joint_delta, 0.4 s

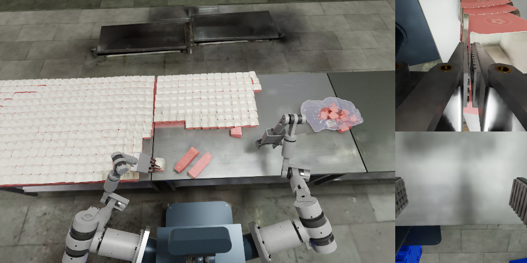R joints -61 80 118 -105 19 141 -2, 445 -417 128, -4 -1 -100, -1 -100 1, 81. L joints 53 95 -81 -117 -43 122 -138, 353 232 112, 8 -37 -93, 98 -16 15, 2. Camera 27 0 1256, 43 -1 -90, -4 -100 -1

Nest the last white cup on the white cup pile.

L521501510510518475518501
